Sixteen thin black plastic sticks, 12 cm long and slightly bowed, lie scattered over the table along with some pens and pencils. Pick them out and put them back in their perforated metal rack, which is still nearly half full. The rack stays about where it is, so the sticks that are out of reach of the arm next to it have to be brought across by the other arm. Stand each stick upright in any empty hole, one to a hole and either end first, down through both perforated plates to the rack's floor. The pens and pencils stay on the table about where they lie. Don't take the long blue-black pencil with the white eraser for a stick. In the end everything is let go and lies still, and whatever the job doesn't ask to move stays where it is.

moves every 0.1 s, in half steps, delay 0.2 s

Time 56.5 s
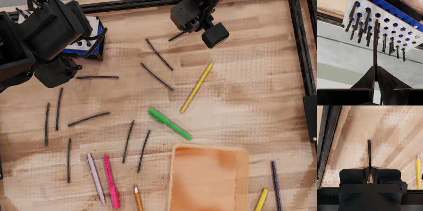C583 R519668322473594481559500419003 L445624306488577563407514465003

R500514500 L500524500
R500512500 L502530501
R499510502 L502532501
R500512500 L503532499
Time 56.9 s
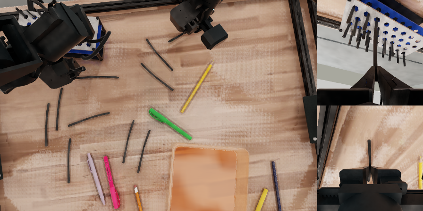C583 R518670322473594481559500419003 L445628306488577563407514465003

R500510500 L503534499
R500508500 L504530502
R500506500 L506544502498500506497
R500504500 L507556503496500509497
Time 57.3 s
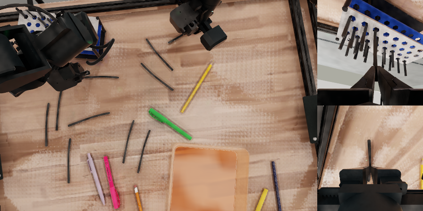C583 R518672322473594481559500419003 L445634306488577563407513465003

R500504500 L506550502496500509497
R502504501 L504534500498500506497
L502516501
L500506500
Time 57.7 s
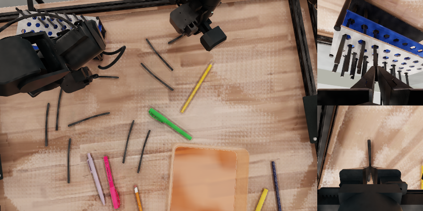C583 R518673322473594481559500419003 L446643307484577561407508465003

hold
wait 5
R500500500500500500514 L502500501500500500514
R500500500500500500514 L502500501500500500508
R503486499500500500510 L501484498500500500505
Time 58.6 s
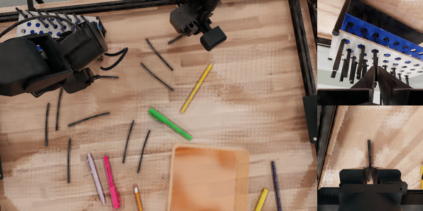C583 R518673322473594481559500419004 L446645307483578561407508465004

R504470502 L500468496
R492462494501524494500 L508462482498488473500
R482462486501548487500 L513462469499476445500
R471478477502566486514 L519490456491468424540
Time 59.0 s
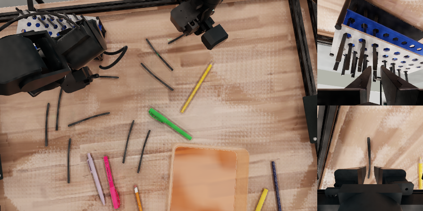C583 R519669322474595482557500418016 L446641306484578561407510464011

R465492474503572488514 L519518450484464419540
R465502476503576493509 L518538447475462420540
R466502472502578494500 L517544451470460422531
R466502472504578500500 L512550462467458425519
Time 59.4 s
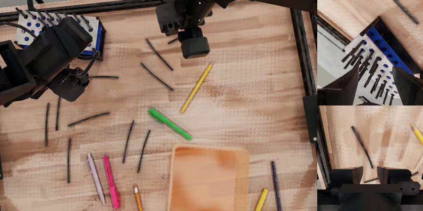C583 R513666318477597495515499401029 L450640297511583554433547442048

R463500474507576505500 L511556470463456428508
R465500474506576511500 L504558480459454433500
R467500475505574513500 L502558481456454435500
R473502477503564512500 L494556482452454438500
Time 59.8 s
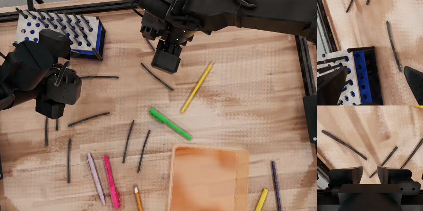C583 R506666312478597512463503407030 L452651290538582543482552416073

R476500481503552514500 L490554478452456440500
R484500487502532510500 L488542482458464451500
R492500492501520507500 L487534484464470461500
R497500497501508503500 L491520490476480475500
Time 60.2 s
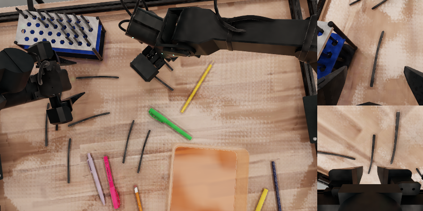C583 R500666308477594524429501430030 L450661286559574534528520406073

L493514491485488485500
L496508494492496494500
hold
hold
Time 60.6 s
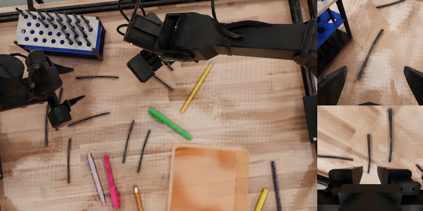C583 R500666307477594527424500435030 L449665284566569531542501409073

hold
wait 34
R498510499 L506512502
R497524501 L509524504
R497528501 L509530504
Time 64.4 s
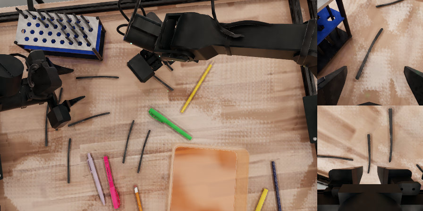C583 R500666307477594527424500435030 L449666284566569531542500409073

R500530500 L507534503
R503524499 L504526502
R502518501 L502518501
R500510500499500502470 L502510501500500500460
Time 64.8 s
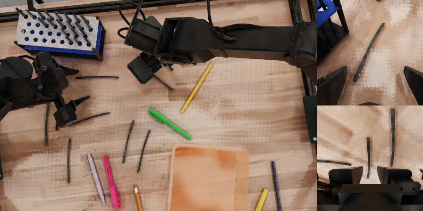C583 R500671307477594527424500435030 L450671285566568531542500409073

R500506500499500502470 L500504500500500500460
R501504498500500500483 L499502502500500500460
L499500502500500500460
L498502499500500500470
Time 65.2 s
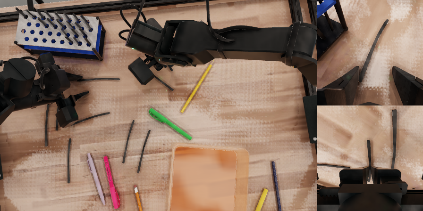C583 R500673307477594527424500434003 L450673285566568531542500409036

L500502500500500500486
hold
hold
hold
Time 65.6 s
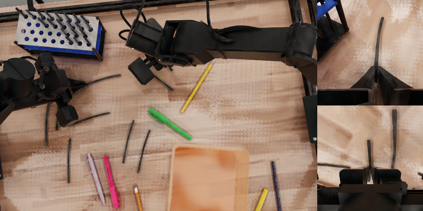C583 R500673307477594527424500434003 L451673285566568531543500409004

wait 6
R506496501499492497498 L503490497509506504497
R513492501497484497498 L508480492518512508497
R529482499496460494498 L514448502542524520497
R539470501495442491498 L523418517562532529497
R545474502496428494498 L521390537570534541497
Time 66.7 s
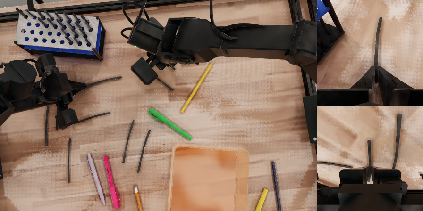C583 R502672307476594524430500428003 L451670284565569532536509407004

R548482499497424497498 L514376554568528549497
R550494500499424502498 L502364562563524555497
R548498499502426505498 L491362561559522560497
R542500498504438506498 L472366560552518568497
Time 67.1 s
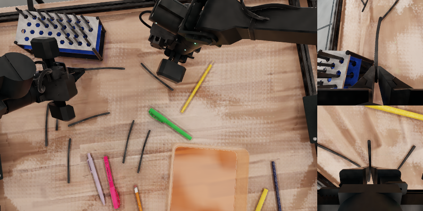C583 R511668308472596507472499404003 L455650292554568549505556417004

R535500500504448506498 L462368558546516572497
R522500500502466505498 L449382552537518581497
R513500499500480504498 L441396547532520588497
R504498500501492503498 L441426536518522590497
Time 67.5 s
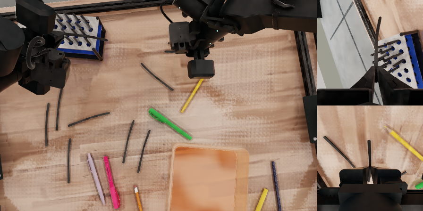C583 R519668308468595496512500401003 L450624304530568567461572443004

L443450528510522589497
L462498517498522571497
L479530508489520556497
L494550504492510529497
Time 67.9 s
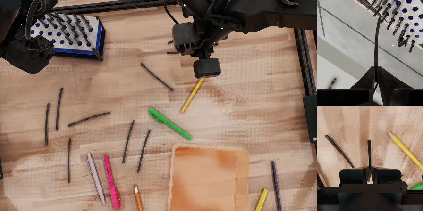C583 R520667308467594494518500402003 L439612311499569572417540461003

L499550502499504508497
L503538503
L501522503
L499506502
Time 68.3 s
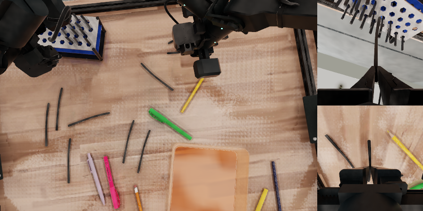C583 R520667308467594494518500402003 L437621312491572569409522466003

hold
L502496501
L502496501
L502496501
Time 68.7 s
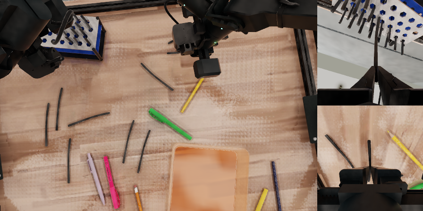C583 R520667308467594494518500402003 L437623312491572569409522466003

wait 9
R500504500 L498502499497500507497
R500506500 L498504499494500515497
R503510499 L499508502495500511497
R503512499 L499510502
R500512500 L502512501
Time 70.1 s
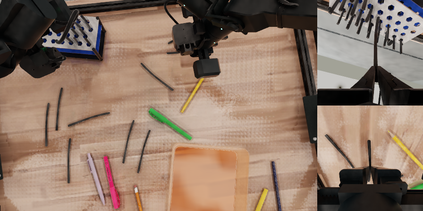C583 R520668308466594494518501402003 L437624312488572568408517465003

R498514499 L502516501
R501514498 L500526500
R501512498 L499530502
R500510500 L499534502
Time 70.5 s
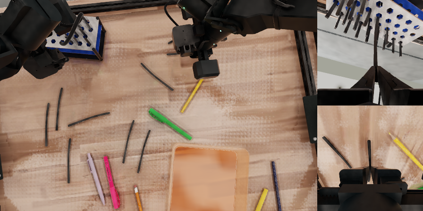C583 R520670308466594494518501402003 L437627312487573568408516465003

R500508500 L502534501
R500506500 L502532501
R500504500 L502532501
R502506501 L504544502498500506497
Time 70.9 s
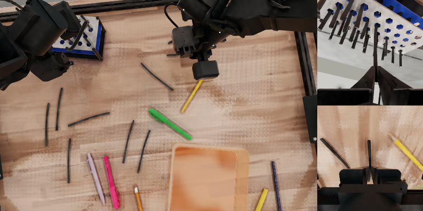C583 R520672308466594494518501402003 L437633312487573568408516465003

R503504499 L507554503495500511497
L507546503495500511497
L503532503497500507497
L501514503
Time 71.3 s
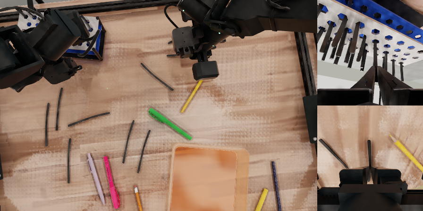C583 R520673308467594494518501402003 L438642312484573566407511465003

L502506501
hold
hold
hold
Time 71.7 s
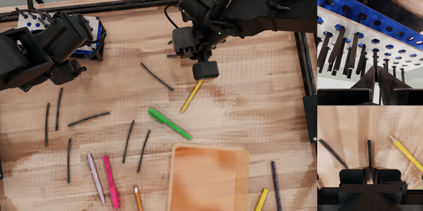C583 R520673308467594494518501402003 L439645312483573566407509465003

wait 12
R500500500500500500514 L500500500500500500514
R500500500500500500514 L498498499502500501508
R500484500500500500510 L501484498500500500505
R504468502 L501468494
R533446488499500506500 L529442497504494476500
R561432478500500511500 L556428500506488450500
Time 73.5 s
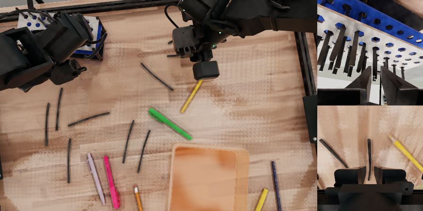C583 R520671307467594494518500402016 L439643312482573566407509465011

R585434464503498519514 L594454503498480428511
R599438457507500525514 L612488507488478417511
R601450452510500533509 L622522504475474415507
R598454453515500537500 L620540504467474419500
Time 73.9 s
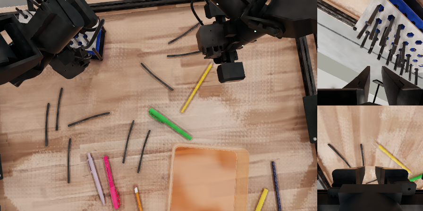C583 R533658302458591496518504402025 L452633312503576565420540456017

R589466455518500538500 L614558497458474425500
R580472460522502540500 L612564493450476429500
R559482469522502535500 L609568488444476433500
R540488478520502530500 L607568485441478435500
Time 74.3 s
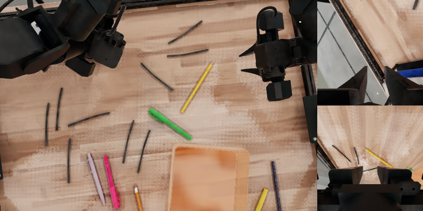C583 R552649293436577505515519403030 L475642312534580549460560430021

R523496486514500519500 L601568482436480442500
R513498490508500512500 L597566481432484445500
R503498497504500506500 L581552483441488455500
L563540485450492464500
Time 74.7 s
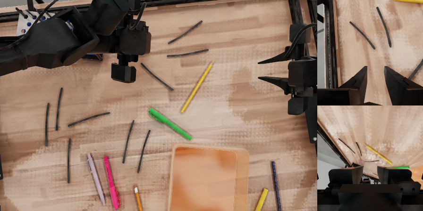C583 R559646289424563514509533406030 L496656309562575523495533406021

L540526489468496478500
L525518493480498485500
L510508496490500493500
L503502499
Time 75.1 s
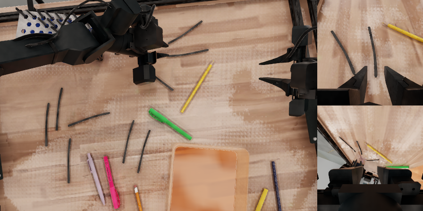C583 R559646289422561515509534406030 L507664306576565506506502400021

hold
hold
hold
hold
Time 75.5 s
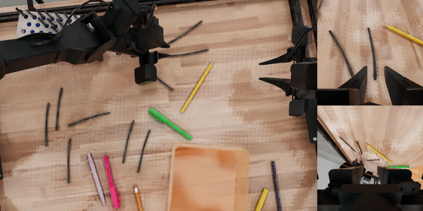C583 R559646289423561515509534406030 L508665306577563504506499400021

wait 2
L507512499
L511524500
L511534500
L508530501
L504528502
L502520501
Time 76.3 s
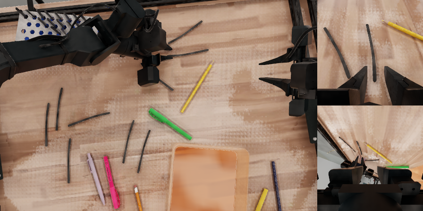C583 R559646289423561515509534406030 L509670306577563504505499400021

L503510499502500501478
L500504500500498500478
L499502502500498500489
hold
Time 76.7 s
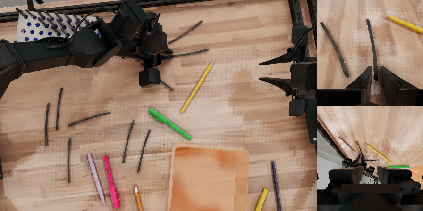C583 R559646289423561515509534406030 L510673306577563504506500400007

hold
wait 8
L493492501510504507497
L488480503519506512497
L467450506539514525497
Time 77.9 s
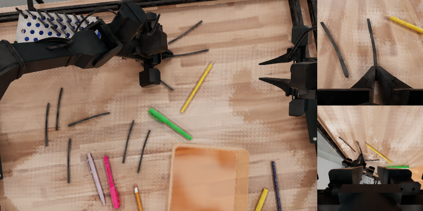C583 R559646289423562515509534406030 L510673306577564505506500400003

L452424510557522535497
L431408510568532544497
L419402511568536549497
L411398510565540552497
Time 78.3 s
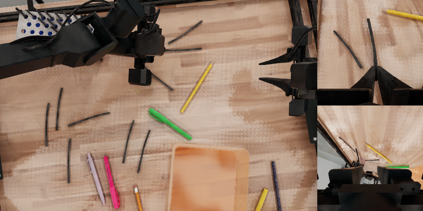C583 R559646289423562515509534406030 L502662307565574516490529405003

L410400507562542553497
L407398504559542556497
L403400504556542557497
L402398500551544559497
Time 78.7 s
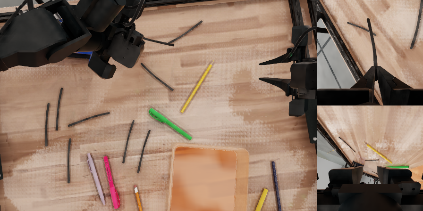C583 R559646289423562515509534406030 L485642309545582535450556434003

L401402497548544562497
L398402494544544565497
L396408495543542568497
L399430492533540571497
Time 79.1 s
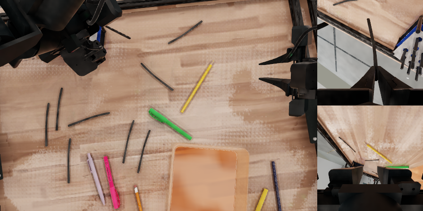C583 R559646289423562515509534406030 L466622310525581553414544475003

L403452487525540574497
L429502489511532561497
L451538492501524548497
L479556498498512525497
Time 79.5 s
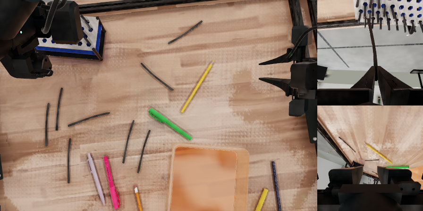C583 R559646289423562515509534406030 L447610308505576565400499508003

L494554499501504509497
L499536502
L500524500
L500508500
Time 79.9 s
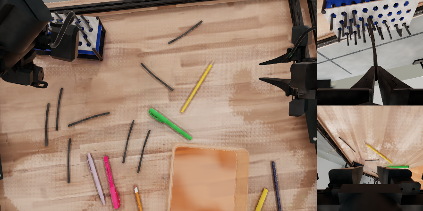C583 R559646289423562515509534406030 L442620307498576565403484516003

hold
hold
hold
hold
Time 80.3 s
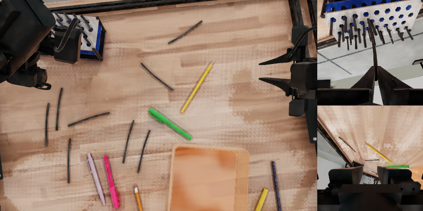C583 R559646289423562515509534406030 L442623307498576565403484516003

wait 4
L500508500499500497497
L502514501
L502520501
L500518500
L500524500
L500530500
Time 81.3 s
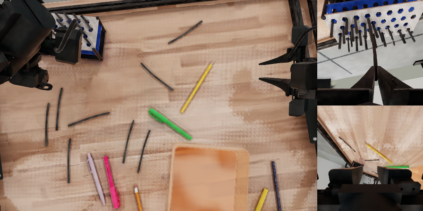C583 R559646289423561515509534406030 L442625307499576565402485516003

L500536500
L500536500
L500534500
L502530501
